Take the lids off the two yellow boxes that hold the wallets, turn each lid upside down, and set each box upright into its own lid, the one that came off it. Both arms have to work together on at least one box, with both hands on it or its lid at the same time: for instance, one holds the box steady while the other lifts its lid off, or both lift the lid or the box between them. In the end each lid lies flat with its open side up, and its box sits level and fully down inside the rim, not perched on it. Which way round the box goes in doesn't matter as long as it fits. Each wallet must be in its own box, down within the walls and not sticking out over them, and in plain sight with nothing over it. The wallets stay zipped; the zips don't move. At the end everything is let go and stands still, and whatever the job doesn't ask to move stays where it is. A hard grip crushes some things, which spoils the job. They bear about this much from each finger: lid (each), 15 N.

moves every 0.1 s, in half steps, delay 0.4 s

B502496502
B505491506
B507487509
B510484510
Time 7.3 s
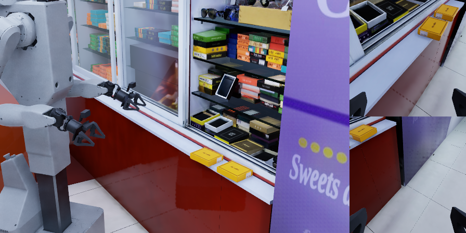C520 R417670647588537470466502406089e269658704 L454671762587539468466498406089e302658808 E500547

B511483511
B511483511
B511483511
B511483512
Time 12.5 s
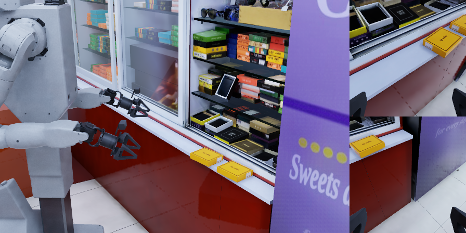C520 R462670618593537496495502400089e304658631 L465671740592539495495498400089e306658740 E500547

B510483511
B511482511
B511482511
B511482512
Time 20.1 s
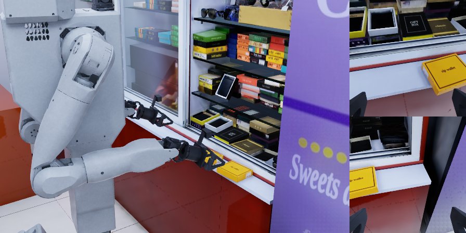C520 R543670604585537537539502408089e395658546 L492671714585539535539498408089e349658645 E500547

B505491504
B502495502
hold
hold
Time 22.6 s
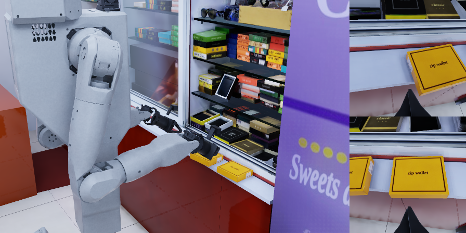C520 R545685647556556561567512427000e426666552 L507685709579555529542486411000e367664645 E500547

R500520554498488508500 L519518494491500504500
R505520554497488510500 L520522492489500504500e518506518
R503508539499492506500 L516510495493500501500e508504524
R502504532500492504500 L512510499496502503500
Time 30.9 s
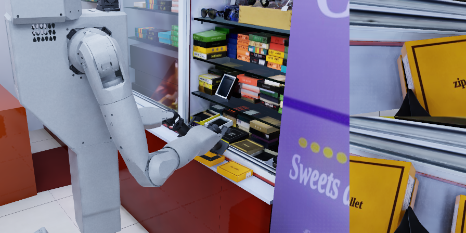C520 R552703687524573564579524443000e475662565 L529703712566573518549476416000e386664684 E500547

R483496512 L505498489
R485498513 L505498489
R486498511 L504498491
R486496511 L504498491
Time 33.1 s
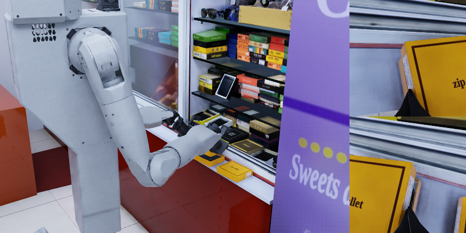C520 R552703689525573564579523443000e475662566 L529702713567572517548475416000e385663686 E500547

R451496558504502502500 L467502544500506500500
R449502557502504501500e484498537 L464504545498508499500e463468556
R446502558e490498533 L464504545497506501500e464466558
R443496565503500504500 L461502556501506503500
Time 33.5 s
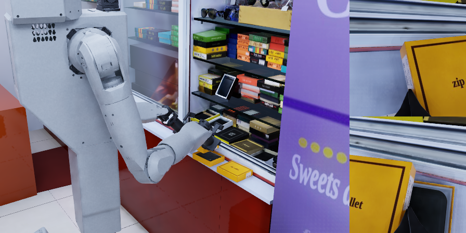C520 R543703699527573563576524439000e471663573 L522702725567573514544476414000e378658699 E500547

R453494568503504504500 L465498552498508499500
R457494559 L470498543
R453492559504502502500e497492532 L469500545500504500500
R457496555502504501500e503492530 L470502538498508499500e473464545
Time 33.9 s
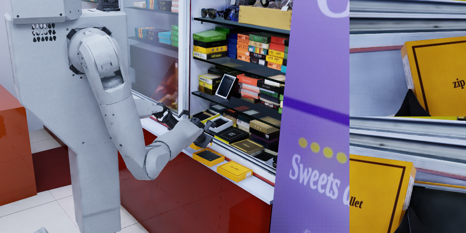C520 R536704708529573561574523437000e468663580 L515703735567573511541476412000e372653708 E500547

R463508547502502501500 L474512530498508499500e479466541
R471512539 L481516524
R481528524 L492532507
R490540511e519496503 L499544493
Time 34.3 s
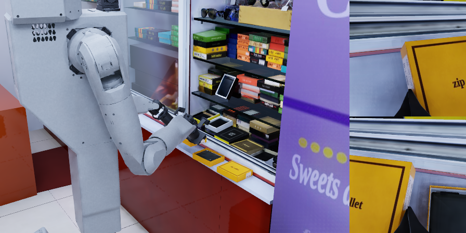C520 R529704718532573560571524434000e465662587 L509703745568573509538476411000e367648715 E500547

R495542506e523496498 L503546490
R500540504 L506542487
R501526507 L508528488
R496520507 L504520491
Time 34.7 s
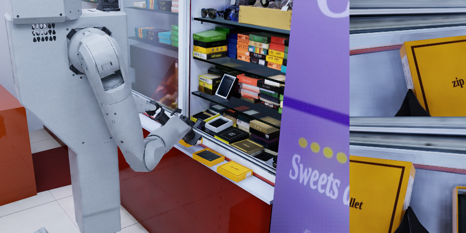C520 R525709723532573560570524433000e465661591 L505708750568573508537476410000e365644719 E500547

R499504502 L497508501
R502502492 L492502507
R509500482e519502476 L484502514
R515498474e523502471 L478500527
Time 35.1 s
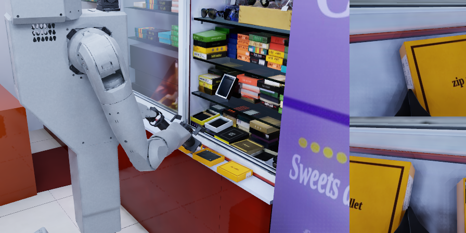C520 R525716723532573560570524433000e468660590 L505715750568573508537475410000e367645718 E500547

R521488477 L482486527
R528476480 L487474527
R527466482497506496500 L488462528507498504500
R527460482497506496500 L489456526507498504500
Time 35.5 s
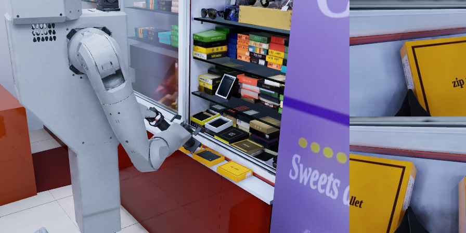C520 R524716722530572562571527435000e469660589 L505715750569572505534473410000e367645719 E500547

R524468483496504496500 L489462526507496504500
R525482481496504496500 L488474525507496504500
R527498478496506496500e517498488 L488490523505496503500
R527506478494506495500e517498488 L488498521505498503500
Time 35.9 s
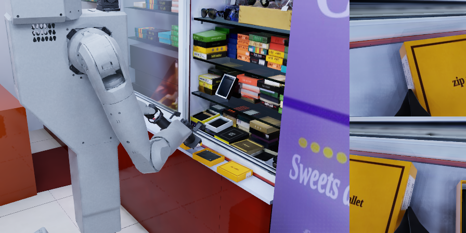C520 R524709722529572564571528436000e470660587 L505709750570571503533471410000e365643720 E500547

R529510479494504495500 L489502521504498504500
R532506480496506496500 L490500524505496503500
R531504482496506496500 L490500524507496504500
R529506481496504496500 L489500526507496504500
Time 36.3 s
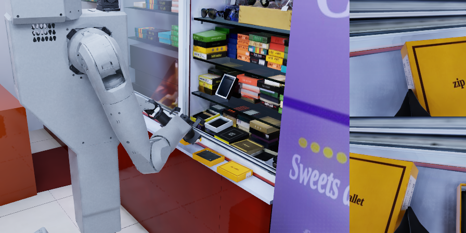C520 R523705722528572564571529436000e471660586 L504705750570571504533472410000e364642721 E500547

R522506487496504496500 L492500521505498503500
R519506489497504496500 L495502515
R513502493 L496502512
R504502496 L498500508
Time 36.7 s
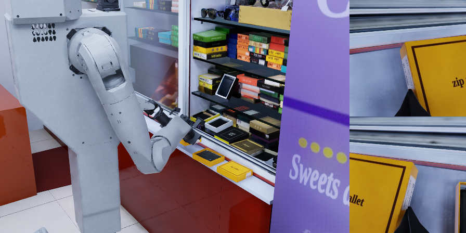C520 R523705722528572563571528436000e472660585 L504705750570571503533471410000e363642721 E500547

R504502496 L497500505
L497500505
L499502502
hold
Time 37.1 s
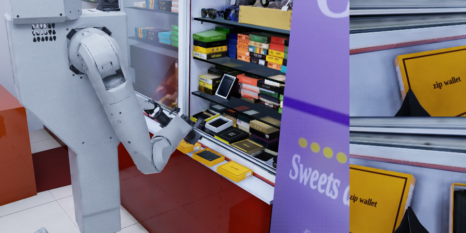C520 R525705721530572563571527435000e472660585 L504705751569572504534472410000e363641722 E500547

hold
hold
hold
R504496493499500497500 L493500496509502500500
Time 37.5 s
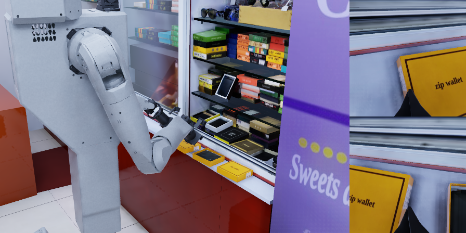C520 R525705721530572562571527435000e472660585 L504705751569572504534473410000e363641722 E500547

R506492487 L485500490520504501500
R512484472497502492500 L472498475539508502500
R515482461496504489500 L463500462554514504500
R518486446496504489524 L456504445560518505500
R522494437496504489524 L456502445563518504500
R527500428497504487518e513504433 L463498444565516504540
R529504425496504487500e514502431 L470498443563516504540e479502483
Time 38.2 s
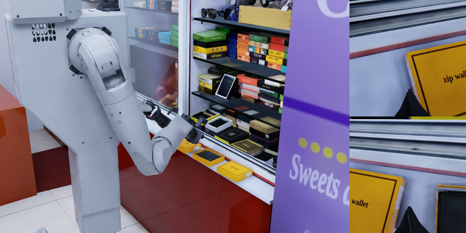C520 R528703717534571561571523434000e473661582 L500704751569570519531495405000e359639722 E500547

R534504423496504487500 L487506449563516504535
R528506427497504487500 L499516453563516504515
R523506431496504489500 L513524460563516504500
R522506433495504488500 L524520474564516503500
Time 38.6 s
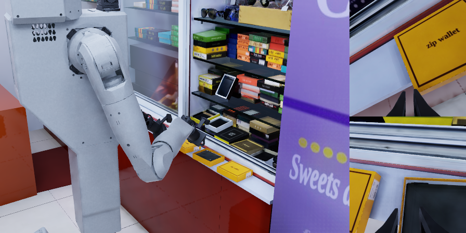C520 R533700705542569558571515431022e474662571 L492705741570558542519542411019e352636721 E500547

R520502443497504487500 L528522485566514502500
R518500451497504487500 L528524485566514502500e541542462
R510504467497502492500 L523526485563512504500e535542457
R504504478 L517528479558512504500
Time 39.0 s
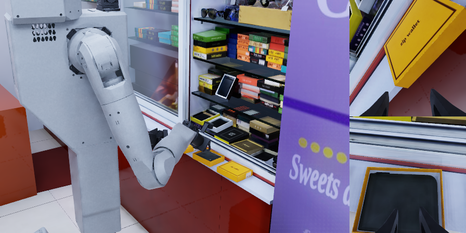C520 R539701691550567555570507429022e476662559 L490709730575537555507578438043e354640717 E500547

R500500491 L510526480541510503500
L509516496528506503500e512522470
R496500503 L509500509513500500500e504516475
R496500503
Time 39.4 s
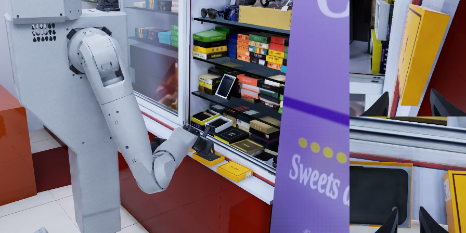C520 R543701682556564552568500427022e476661552 L495712728580510559501598482043e361647712 E500547

R495502502 L496510489
R496502503 L498506495
L498504499
hold
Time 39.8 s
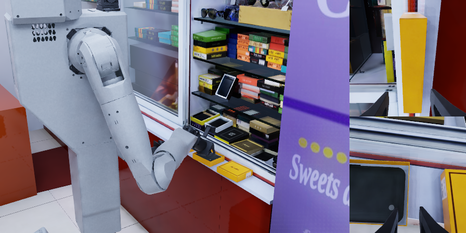C520 R543701681556564552568500427022e476661551 L497713727583499556501600501043e364651708 E500547

hold
R509506509501502498500 L506500501
R518512518 L512500504
R528520529500504500500 L522500509
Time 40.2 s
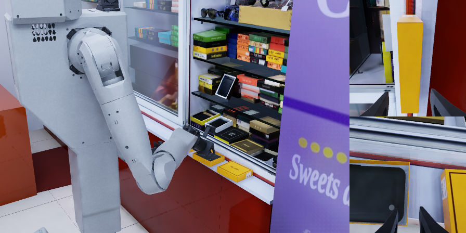C520 R543701681556564552568500427022e476661551 L496714727583500556500600500043e364651707 E500547

R538518537 L527498513e511514479
R528510534501504498500 L524494514e506516474
R521512526 L521494508
R514518521 L514506498
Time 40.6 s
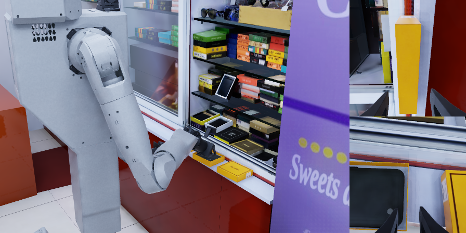C520 R545703682557564552567500426022e476661553 L497715726583501556500600499043e365651707 E500547

R513520515 L514504507
R511514510 L516496508
R507508508 L515496505e505510485
R504508506 L513496506e503510481
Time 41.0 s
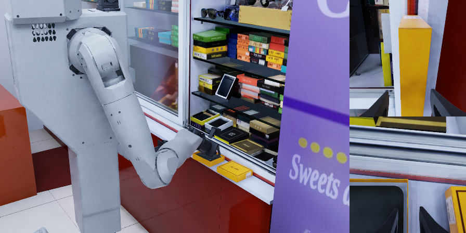C520 R551706688559563551565500424022e478661560 L501714730582501557500600499043e367653704 E500547

R497514505 L510498503
R498508504 L503506495
R500504504500500500495 L501504498
R500502504500500500495
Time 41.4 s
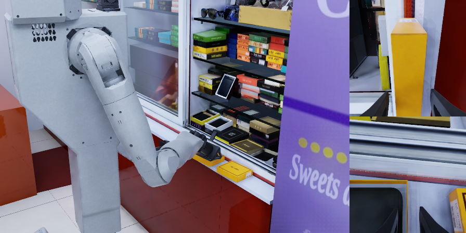C520 R552710689559563550565500424022e479661562 L504714731582500557500600499043e368654703 E500547

R500506504500500500495 L503498499502502501495
R501510503500500500495 L503498499503502499495e496506487
R501508503500500500495 L501498498503502499495e495506484
R500506500498500499495 L497504496500500500495
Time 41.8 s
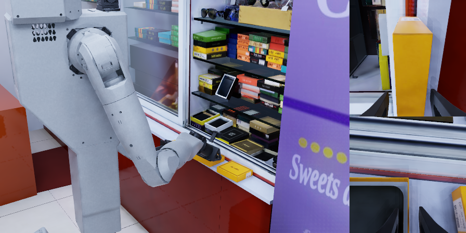C520 R552711689559563550565500424020e479661563 L505714732582501557500600499043e369655702 E500547

R501506498498500499495 L500504496499502502495
R501504498498500499495 L501500503500500500495
R501506498497500501495 L500496504501500498495
R500504500499500502495 L499498502500500500495
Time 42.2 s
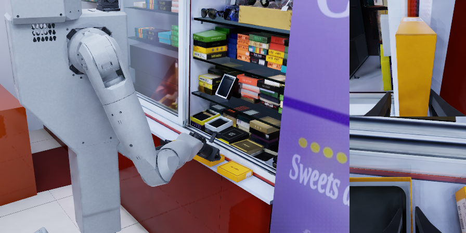C520 R552712690559562551565501424013e478661563 L505714732582500557501600500037e369656700 E500547

L500500500500500500495
L500500500500500500495
hold
hold
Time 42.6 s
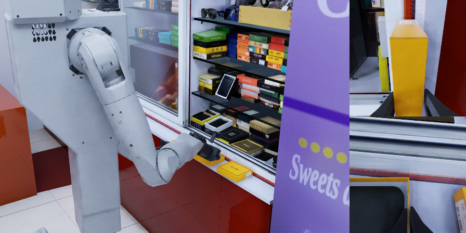C520 R553712690560562550564500424002e478661564 L505715731583501556500600499029e369656700 E500547

R500502500500500500508 L500490500
L501480498
L501458498497500496500
L498444504492500494500
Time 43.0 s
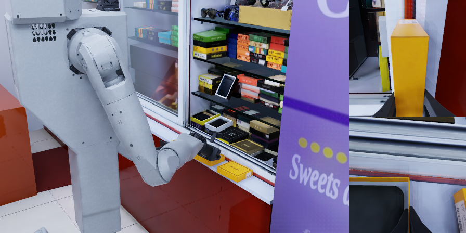C520 R553712690560562550564500424001e479661564 L505714731583500556500600500026e368656700 E500547

L497438505484500487500
L497440505477500484500
L497456501473500482500
L497470496471500481500e480504477
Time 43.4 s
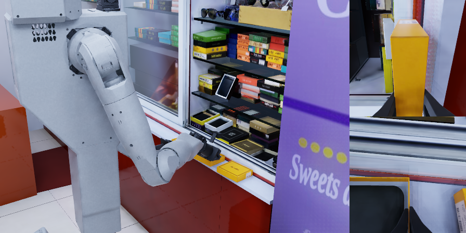C520 R553712690560562550564500423002e479661564 L506709730583501556501600497026e366655701 E500547

L497488496446500464500e483518449
L495502493423500448500
L496508485409500441500
L498508486405500439500
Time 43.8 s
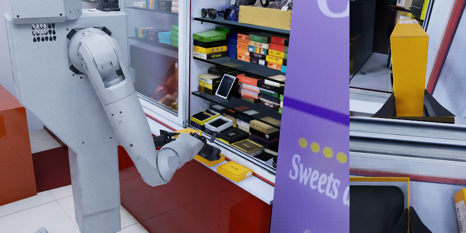C520 R553712690560562550564500423002e479661564 L506698731583500556512598482026e362653701 E500547

L498504490406498437500
L498500495410496439500e503520428
L499500493445498463500e504514451
L501500494450498466500
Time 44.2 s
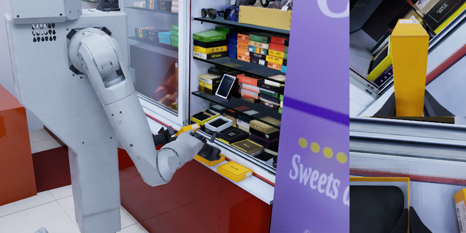C520 R553712690560562550564500423002e479661564 L505697732583501555543563435026e360657691 E500547

L500502496459500471500
L496500503452496467500
L500500500456498471500
L498502499450498466500
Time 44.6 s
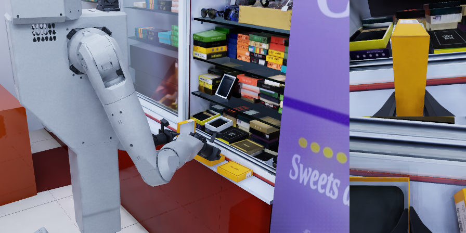C520 R553712690560562550564500423002e479661564 L505697731583501556556503417026e360660679 E500547

L501500498457500470500
L499502502450498466500
L500500500456498471500
L498502499447498467500
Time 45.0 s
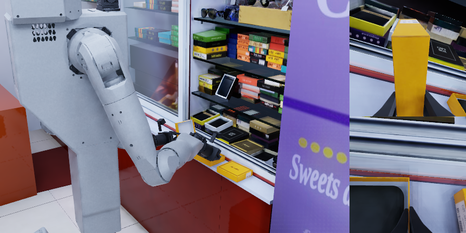C520 R553712690560562550564500423002e479661564 L505698731583501556552463423026e361661674 E500547

L500502496454500471500
L499502497445498463500e518510442
L502500496455500469500e519508449
L502510496466498479500
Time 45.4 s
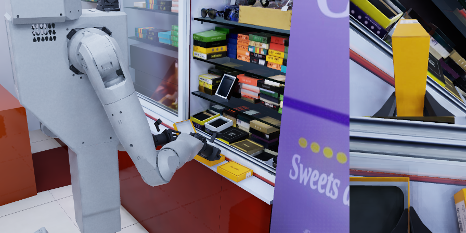C520 R553712690560562550564500423002e479661564 L505697731583500556540429441026e362662669 E500547

L504518491471500481500
L501532498471500481500
L500542500470498483500
L503552499472500484500
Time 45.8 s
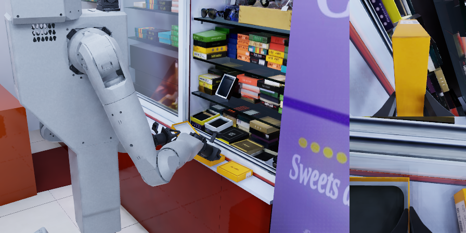C520 R553712690560562550564500423002e479661564 L505697732583500556521408468026e365664661 E500547

L505548498473500482500
L505548503479500488500
L504544502485498490500
L504532502492498494500
